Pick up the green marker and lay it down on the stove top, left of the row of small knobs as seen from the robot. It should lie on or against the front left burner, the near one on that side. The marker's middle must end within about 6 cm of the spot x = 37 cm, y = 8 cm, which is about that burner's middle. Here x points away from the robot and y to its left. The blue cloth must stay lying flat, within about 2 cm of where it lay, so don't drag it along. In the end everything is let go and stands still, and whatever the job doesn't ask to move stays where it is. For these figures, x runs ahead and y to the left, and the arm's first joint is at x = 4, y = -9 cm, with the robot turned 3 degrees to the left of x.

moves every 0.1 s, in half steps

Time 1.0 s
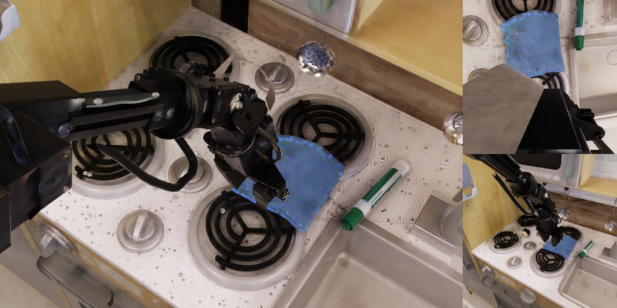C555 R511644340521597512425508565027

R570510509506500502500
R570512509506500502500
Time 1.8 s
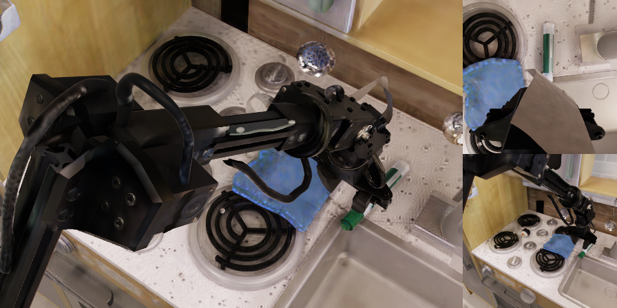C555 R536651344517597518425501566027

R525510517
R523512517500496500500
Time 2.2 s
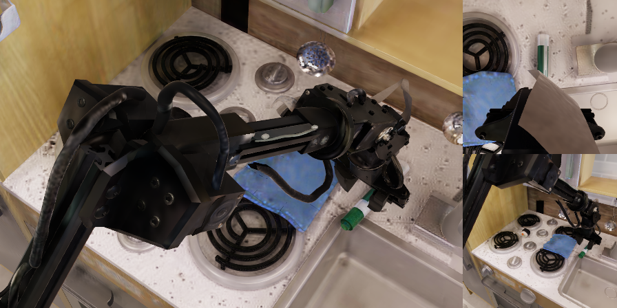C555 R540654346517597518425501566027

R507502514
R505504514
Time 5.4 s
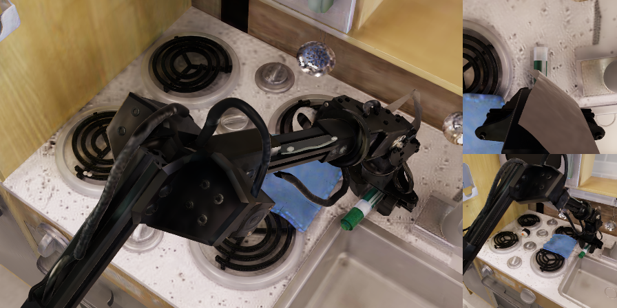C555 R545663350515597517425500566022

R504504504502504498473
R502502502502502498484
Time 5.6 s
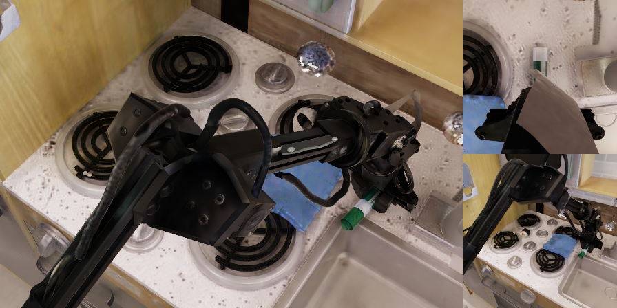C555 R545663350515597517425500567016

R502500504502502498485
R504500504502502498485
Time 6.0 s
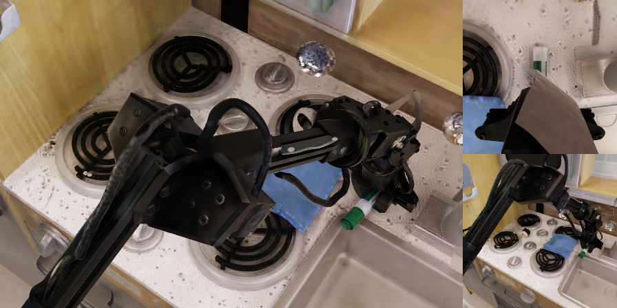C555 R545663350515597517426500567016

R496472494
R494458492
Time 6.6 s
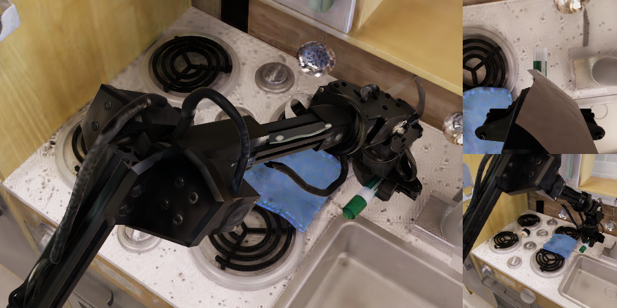C555 R544655349518597519426500567016

R498496498
R498496498
R496498498
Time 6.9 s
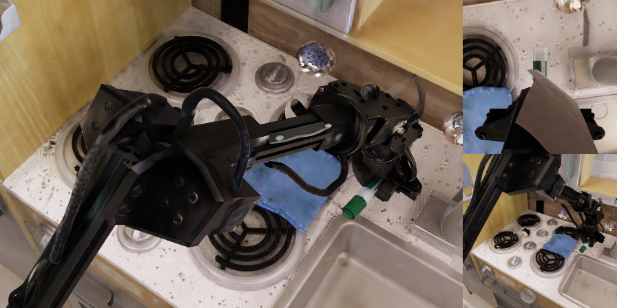C555 R544655349517597519426500567016

R498496498
hold
hold
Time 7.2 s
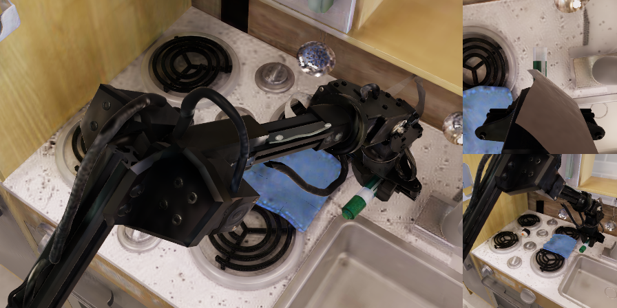C555 R544655349517597519426500567016

hold
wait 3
R488492501
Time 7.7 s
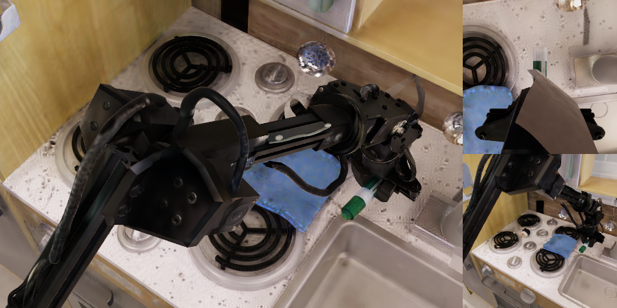C555 R543655348517597519426500567016

R480482505
R460474510500496500490
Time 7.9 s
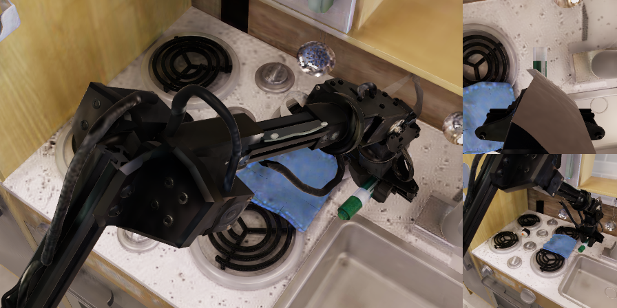C555 R542653348516597518427499568016

R443472515500492500490
R431474521502490500490
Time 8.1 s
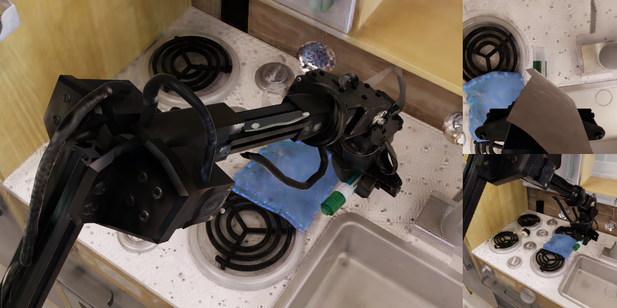C555 R536651348514597518426499567016

R429478525502488498490
R431482523502488498490
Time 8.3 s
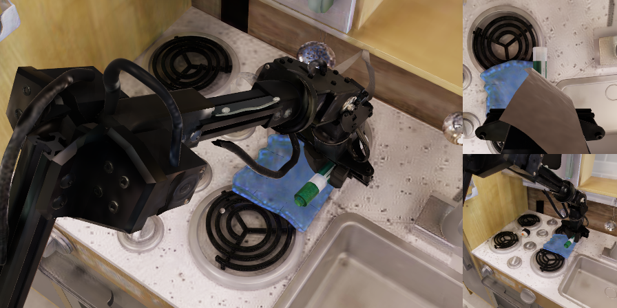C555 R528649350513598518424498564016

R431484523502486496490
R429486523502486496490
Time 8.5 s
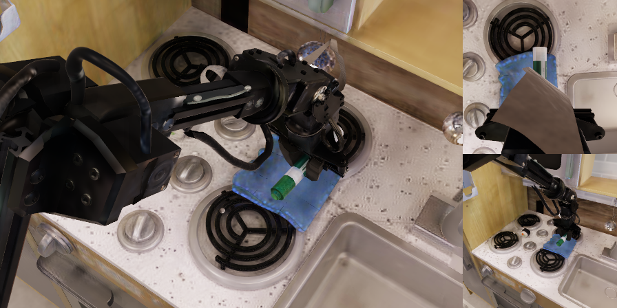C555 R522648351513598518421499562016

R429488523504486498490
R427492523504484498490
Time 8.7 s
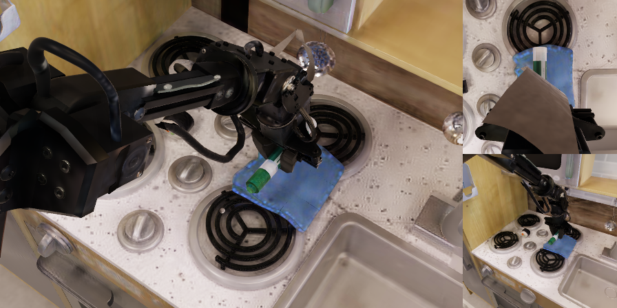C555 R516647353512598519419499559016

R429494523504486498490
R427494525502486498490
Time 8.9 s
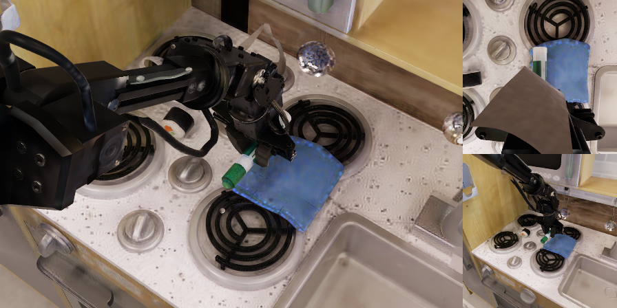C555 R508647354511597519416499555016

R427496525502484498490
R425498523504484498490
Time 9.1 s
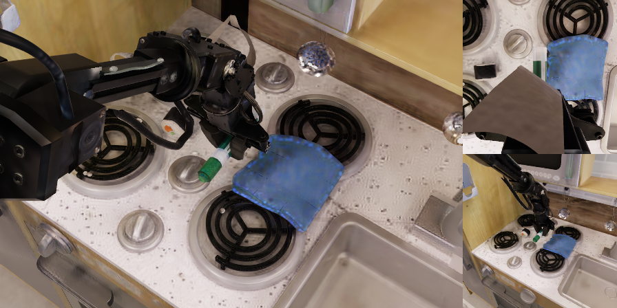C555 R501646356510598520414499551016

R425500523504486498490
R425502523502486498490
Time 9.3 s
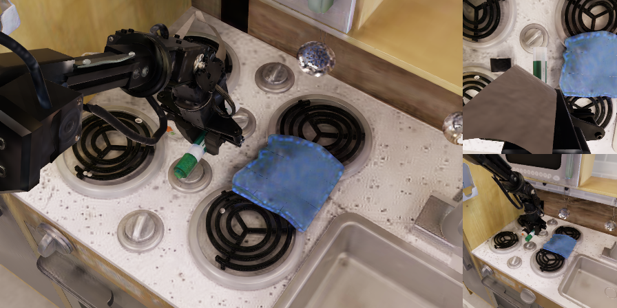C555 R494647358510597520412499548016

R427502523502486498490
R425506521504486498490
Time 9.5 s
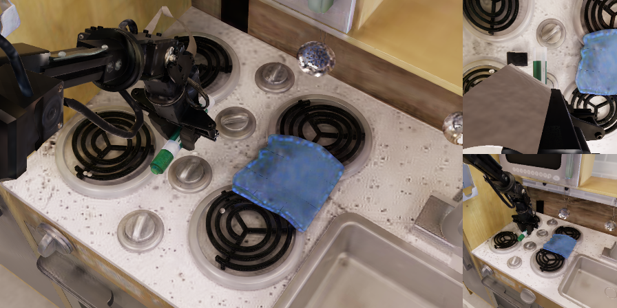C555 R489647359509598520411499546016

R425510521504488498490
R425514521502490500490
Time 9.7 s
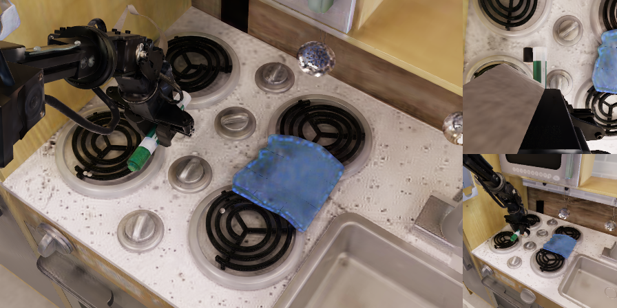C555 R480648361509597521410499543016

R433518519502490500490
R455512514502492498490
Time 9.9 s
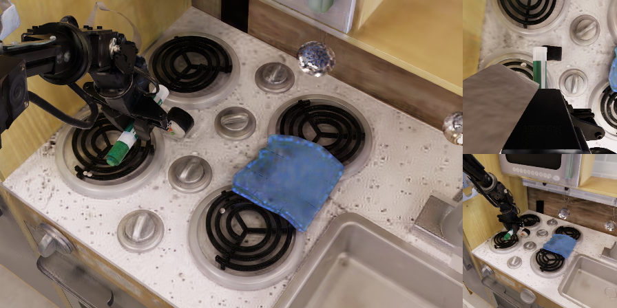C555 R474648363509597522409499541016

R466522509
R470528509
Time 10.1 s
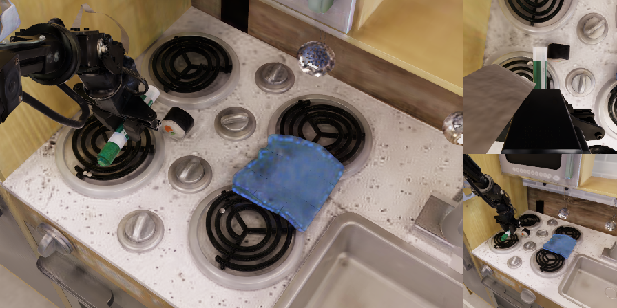C555 R472650364510597522409500541016

R472528509
R476524507
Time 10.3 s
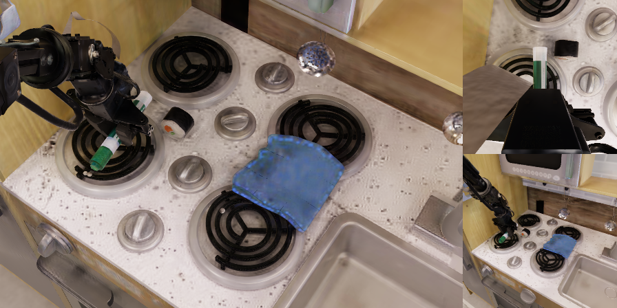C555 R469652364510597522408500540016

R482518507
R490516506
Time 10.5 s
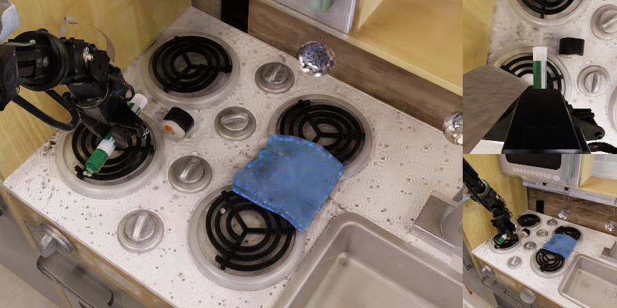C555 R468654364510597521408500540016

R494518506
R496518506
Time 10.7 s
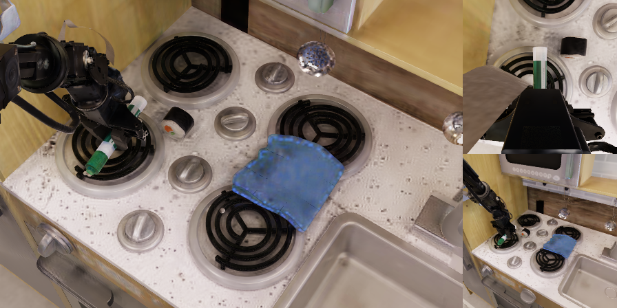C555 R468655364510597522408500540016

R496520504
R496518504
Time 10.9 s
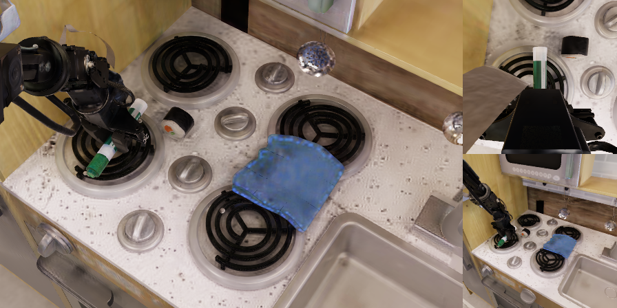C555 R468657364510597522408500540016

R494514504
R496508504
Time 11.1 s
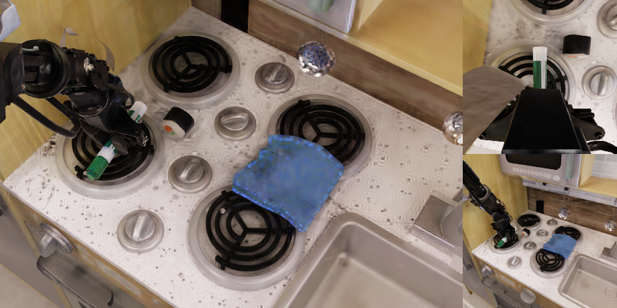C555 R468658364510597521408500540016

R496504504
R496504506
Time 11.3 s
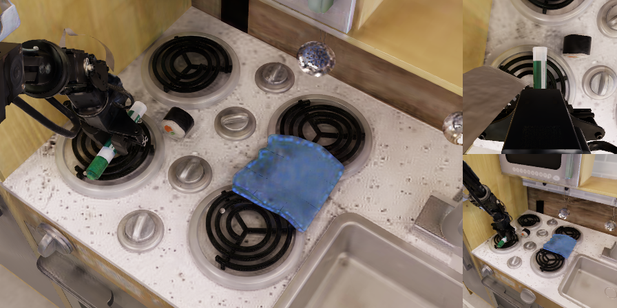C555 R468658364510597522408500540016

R498504506
R498504502
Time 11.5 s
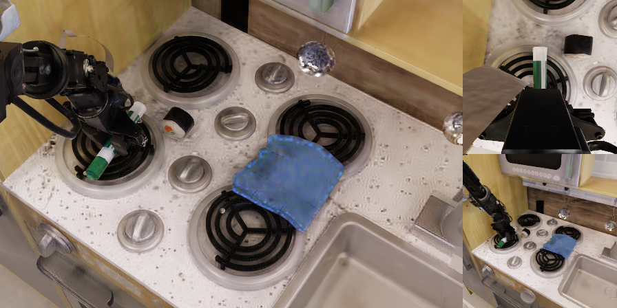C555 R468658365510597522408500540016

hold
hold
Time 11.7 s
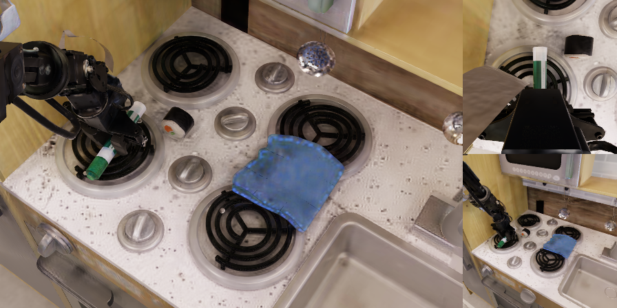C555 R467658365510597522408500539016

hold
R500500500500500500514
R500500500500500500513
